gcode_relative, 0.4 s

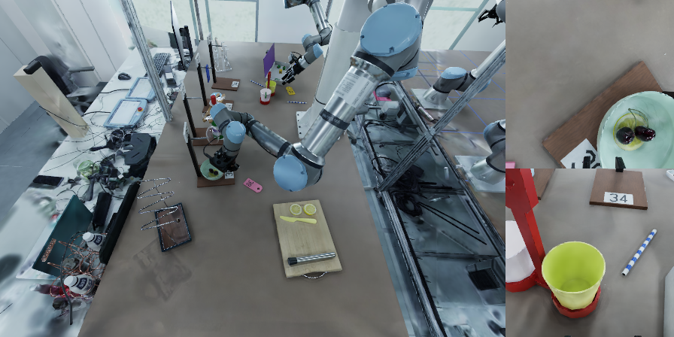R 213 -376 91, 64 -2 -77, 2 -100 4, 57. L 552 463 112, 24 -11 -96, 84 -47 27, 25. Camera 403 1107 996, 1 -59 -80, -100 -4 2

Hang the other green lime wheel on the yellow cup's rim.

T1 G91 G1 X-5.2 Y-97.2 Z-16.8 A1.3 B3.4 C0.5 S56.4
T2 G91 G1 X0.0 Y0.0 Z0.0 A0.0 B0.0 C0.0 S26.1
